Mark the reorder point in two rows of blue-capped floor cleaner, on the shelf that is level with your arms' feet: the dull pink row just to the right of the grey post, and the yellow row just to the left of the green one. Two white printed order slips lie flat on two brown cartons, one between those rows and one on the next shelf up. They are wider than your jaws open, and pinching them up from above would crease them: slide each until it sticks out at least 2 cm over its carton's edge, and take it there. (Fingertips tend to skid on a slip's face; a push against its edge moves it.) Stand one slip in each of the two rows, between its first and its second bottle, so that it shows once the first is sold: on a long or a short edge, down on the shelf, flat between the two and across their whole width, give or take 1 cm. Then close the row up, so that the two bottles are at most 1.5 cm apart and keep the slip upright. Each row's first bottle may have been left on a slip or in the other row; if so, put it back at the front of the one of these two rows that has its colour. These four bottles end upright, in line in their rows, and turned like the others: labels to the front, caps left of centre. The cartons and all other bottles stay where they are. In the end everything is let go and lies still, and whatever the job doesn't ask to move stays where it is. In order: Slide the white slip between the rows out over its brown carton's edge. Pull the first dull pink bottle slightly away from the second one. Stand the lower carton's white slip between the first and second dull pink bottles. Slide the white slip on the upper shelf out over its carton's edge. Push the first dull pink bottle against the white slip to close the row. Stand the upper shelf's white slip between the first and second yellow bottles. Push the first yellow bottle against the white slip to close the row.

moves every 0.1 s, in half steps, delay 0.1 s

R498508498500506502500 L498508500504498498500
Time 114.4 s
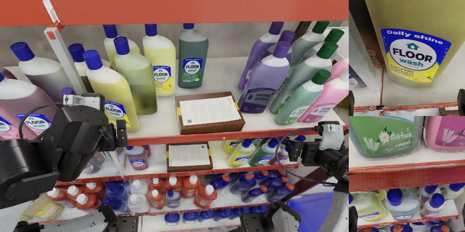C552 R606626326501554584600497501098 L453598322499552585600498502098

R498518496500512502500 L498514498508496499500
R482534495502514502500 L499540490512496497500
R468546492504514504500 L497560484518496495500
R465550490506514506500 L494582476520496493500
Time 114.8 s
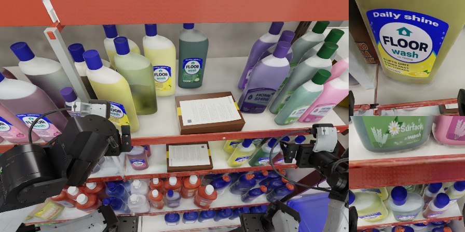C552 R601630325499552585600496503098 L456607320502551586600499499098

R475546490506518506500 L496590474522496493500
R482540493506520504500 L501596482522494493500
R488536495506522504500 L506598492525492492500
R492530500508524504500 L508598502525488490500
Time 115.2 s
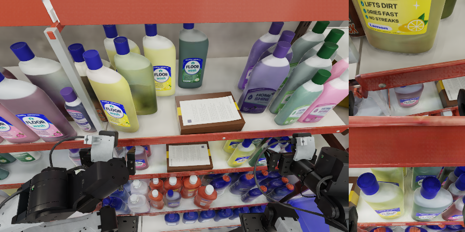C552 R590639324492550586599498511098 L458627315507545589600500492098

R494526502510524507500 L507598508525486490500
R486524503513522509500 L505596516522482493500
R480524505515520509500 L501594520520482497500
R460528505515516513500 L495580520518482501500
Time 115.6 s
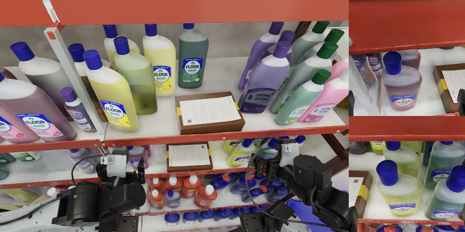C552 R581646323486549586599500515098 L462647317504537593600496497098

R445532507515514515500 L489568517514484505500
R421542507513510513460 L485544513512486507500
R403552506509506511460 L483528509507488508500
R395554505508504506460 L486508507508492506500
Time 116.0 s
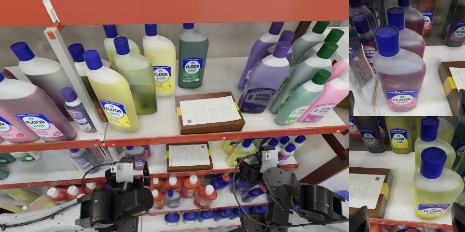C552 R564654322478545587597505522058 L462658318499534594600499502098

R394554503504502504460 L490498505508492502500
R393550505502502500460 L490494505506494502500
R391546507500502496472 L492494505506494502500
R391540509500502496488 L492494505506494502500
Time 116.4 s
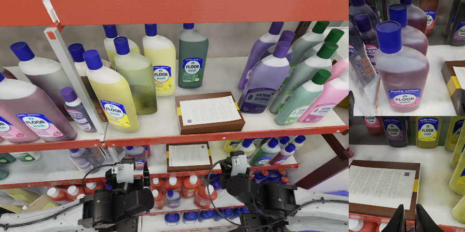C552 R544666323476547585597504525000 L461658318498533594600499502098

R385524513502502500500 L492494503506494502500
R391500513504502506500 L494496504504496502500
R405496512504502504500 L496498502
R433488508506502504500
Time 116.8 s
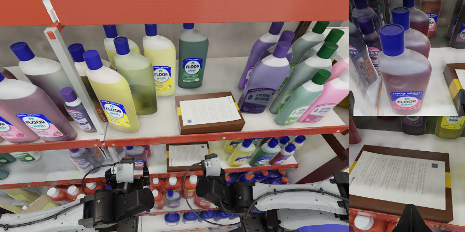C552 R527674324478550584596499527000 L461658319496532595600500504098

R449484507506504506500
R468478506506504506500
R478474507505504508500
R484474505507504508500
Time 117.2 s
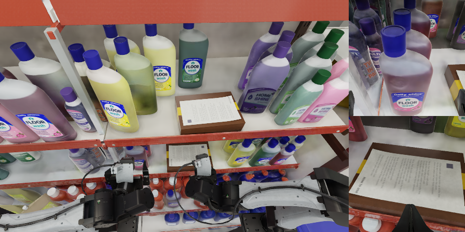C552 R523675325478551583596498527000 L460657319496531595600500505098

R484474503507504508500
R486474503507504508500
R486476505506504506500
R490480505506504506500
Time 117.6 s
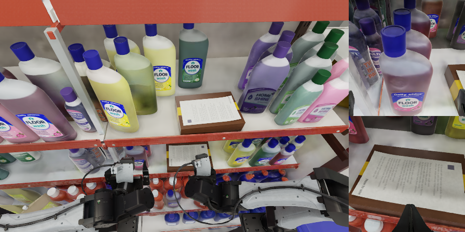C552 R522673325477549584596500526000 L460657319496531595600500505098

R494488504
R498496500
hold
hold
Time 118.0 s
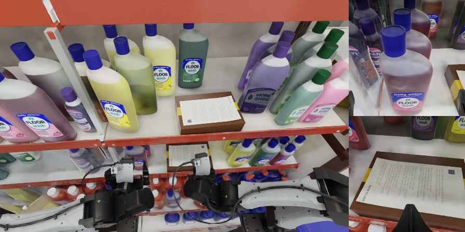C552 R521672325478547585597501525000 L460657319496531595600500505098

hold
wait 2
R491504511498494498500 L506514502
R483506521498490498500 L512526505498504500500
R481520553496486494500 L513558509496506500500
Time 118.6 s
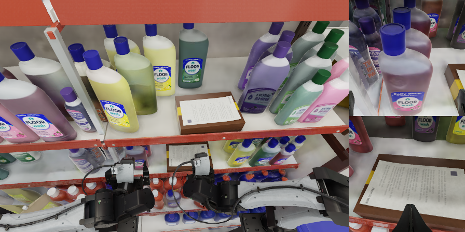C552 R519671326475545586596504526000 L461659319496531595600498505098

R485534581497484490500 L511582513494508502500
R494550604495484486500 L509588515491512509500
R497564608493482482500 L509578517489514513500
R499568604491484479500 L512554529493516514500
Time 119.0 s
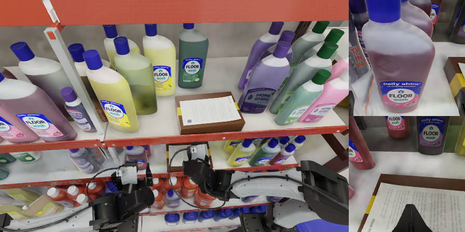C552 R516673344474543587596507526000 L462673322497532595600495505098

R496560598491484483500 L514536539495516512500
R491548580489486489500 L509526545495516516500
R494544562486490493500 L507524547493516518500
R496548536482490495500 L505520544493514514500
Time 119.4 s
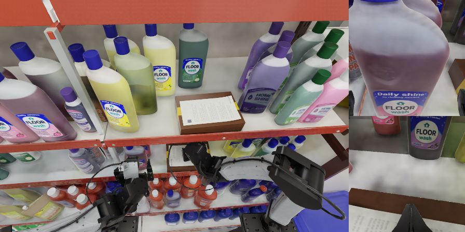C552 R517682359476548584596501527000 L461676330496531595600494506098

R497552520480492495500 L508518539493512512500
R500550508482494495500 L506516530493510510500
R500546506486494497500 L500514524494506508500
R502538504490496499500 L503506514498506504500
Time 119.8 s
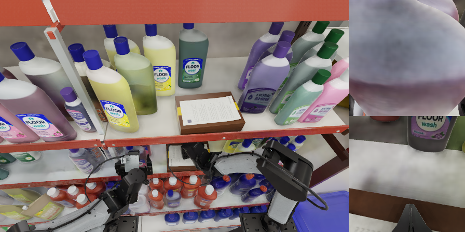C552 R516689361477555580596500528000 L459680336494534594600500507098

R504534504492498500500 L509498509500506502500
R504522504 L510494505
R504514504 L510492505
R504514502 L510488505502506498500
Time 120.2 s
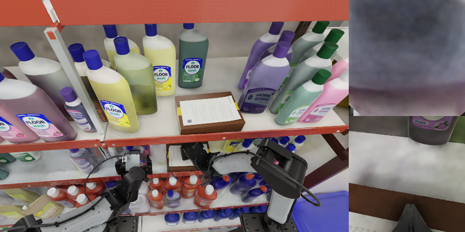C552 R516692361477556580596499528000 L459681336494536593600502506098

R506514502 L510488505504506498500
R506514502 L508488504504504496500
R506514502 L506492502
R506514500 L502496500
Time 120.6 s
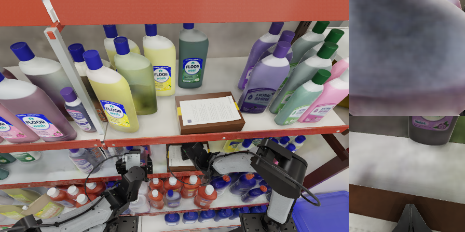C552 R516692361476556580596500528000 L460680337496535594600501504098

R504512498 L502496500
R504512498
R504512496
R506512498
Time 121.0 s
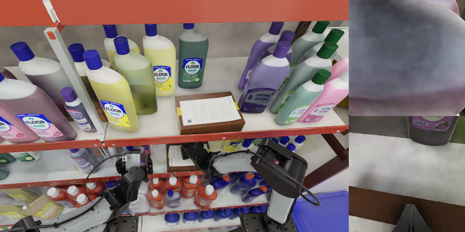C552 R516692362476556579596501528000 L460680337496534594600500504098

R506512496
R504512496
R504512496
R504512496
R504510496 L500500500500500500460
R504510496 L500500500500500500460
R504510496 L500500500500500500460
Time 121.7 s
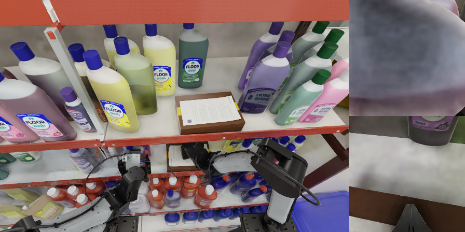C552 R516692362476556579596501528000 L460680337496534594600500504082

R504512496 L500500500500500500460
R506512496 L500500500500500500460
R505514490 L500492500
R501516484 L498484500498500502490
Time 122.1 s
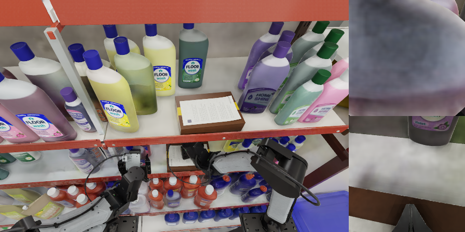C552 R516692362476556579596501528000 L460680337497534594600500504082

R504516472 L498468502
R504516462498498498500 L500456506
R507516452 L501444508506496496490
R508518442498496494500 L505434510512492493490
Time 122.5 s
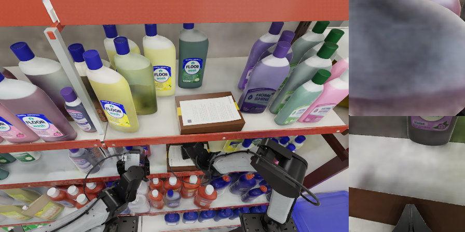C552 R517692361476555580596503527000 L459680335496540592600504503082

R508518434496494494500 L518440507517492489490
R510516435496492494500 L526444502519492487490
R510518435496492494500 L528460502519494485490
R510518435497492492500 L522474507517494485490
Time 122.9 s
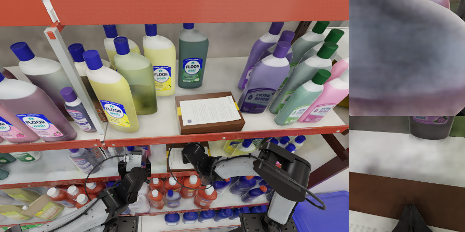C552 R517692355475554580596503528000 L462679333498539592600504501082

R508518434495492492500 L511486511515494489490
R508518434495492492500 L500504506510492495490
R508516440494492494500 L494510502506492500490
R509516446496492494500 L494510500504494500490
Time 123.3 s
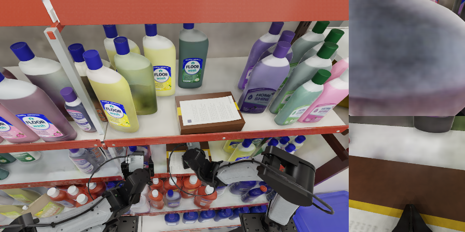C552 R517692350474554580596503529000 L464680335499535594600500501082

R509516458496492494500 L494510498
R508518464496492494500 L494510496
R508518468495494492500 L494510496
R510518469495494492500 L494510494
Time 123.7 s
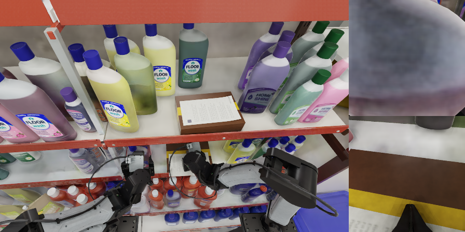C552 R517692348473554580595503530000 L464680335498534594600499502082

R508516468496494494500 L494510494
R508516468496492494500 L494510494
R508516468497492492500 L494510496
R508518468495494492500 L496508496
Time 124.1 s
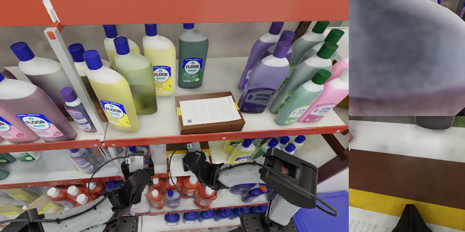C552 R517692348473554580595503530000 L464680335498533594600499503082

R508518468497494492500 L496510496
R508516470496494494500 L496508496
R508516470497492492500 L496508498
R507516476496494494500 L498508498
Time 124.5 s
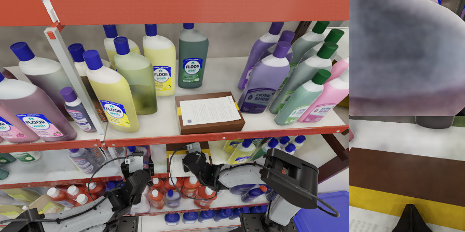C552 R517692347473554579595503530000 L464680335497533594600499503082

R505516478496494494500 L498508498
R505516478496494494500 L498506498
R507516478496494494500 L498506498
R507516478496494494500 L498506498
R507518476495494492500 L502508498
R507518478495494492500 L506508498498500504490
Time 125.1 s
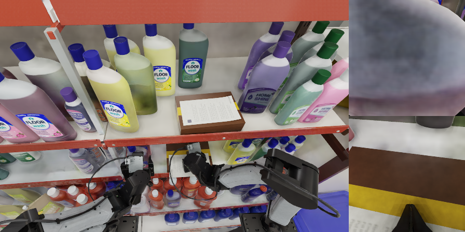C552 R517692347473554579595503530000 L464680335497533594600498503082

R505516478496494494500 L506508498498500504516
R505516478496494494500 L504508498498500502516
R505516478496494494500 L504506500498502500514
R505516478496494494500 L512486505
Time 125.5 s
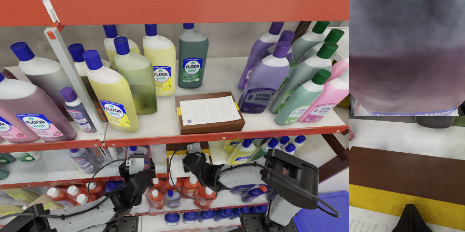C552 R517692347473554579595503530000 L463684333495536593600503504097

R505516478496494494500 L513480509504502494500
R505516478496494494500 L513478509504502494500
R507504484498494494500 L504478496504498496500
R507492488500496494500 L495478484504494496500
R504466498504496496500 L498470476506492492500
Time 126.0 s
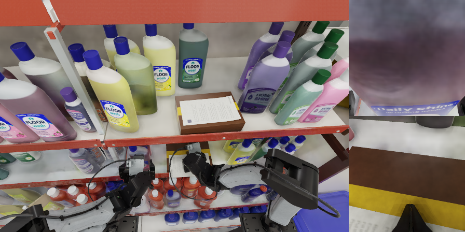C552 R517692347473555579595503530000 L462685331495538592600505503097

R501442508510498499500 L500460474511488489500
R499432512516498495500 L504454472513488487500
R495420516524496494500 L508448472515490483500
R496416504535492478500 L514444475513494483500
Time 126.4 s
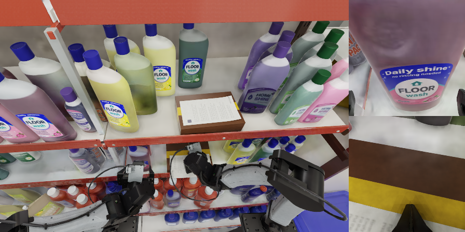C552 R519690346474557578594497534000 L462684324494539592600509502097

R500418492545490461500 L519442477511500485500
R502430468550484445500 L535424484507510486500
R509440456552480433500 L545414489503518490500
R517448449555480427500 L557388488499526490500
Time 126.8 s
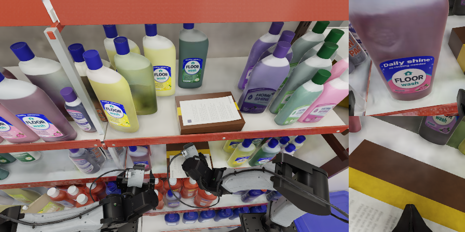C552 R517686340477549584585468542000 L465677320501539592600507496097

R519452447555480425500 L567378482494536494500
R519454445555482425500 L573366481494538494500
R519456445555482425500 L571366480494540496500
R521464445553484425530 L567366484496534498460
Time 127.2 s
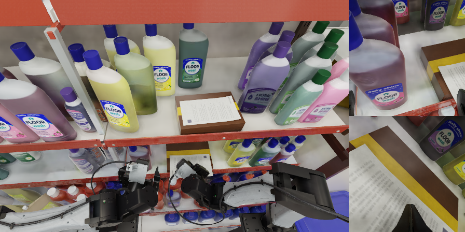C552 R517684330477536590558431543000 L475657317518541589598502479097

R523476445551488421530 L563368486496532500460
R523490445549492423518 L561368492498528502460
R521498445549494427500 L559366494500524500460
R519502453542496438500 L556366496500522502460
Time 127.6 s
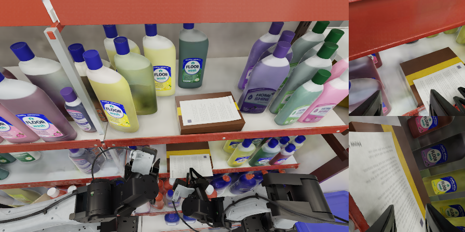C552 R518686319476525594522407530029 L484636316530543585594501466026

R519506459537498448500 L554368495500522502474
R514498473528500466500 L552366495500522500491
R509494481521502479500 L550366495500522500500
R509484491515504491500 L550368497502520498500
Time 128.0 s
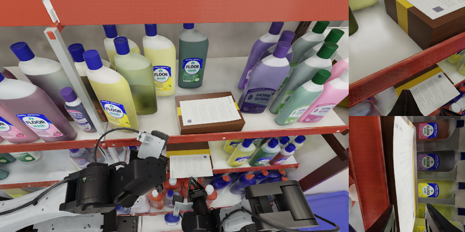C552 R519690314477519595497402519029 L493616316537545581590503458000

R504480494512506499500 L548370497502520496500
R504478496510506503500 L540386499502516496500
R502478496510506505500 L534402500502514496500
R500476496508504506500 L524428501502510496500
